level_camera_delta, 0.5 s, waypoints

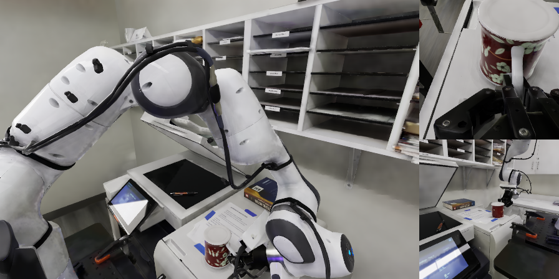R 67 570 482, -61 62 50, 64 1 77, 13. Camera 616, 0 34 94, 100 1 0

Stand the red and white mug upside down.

R493516511504503503522
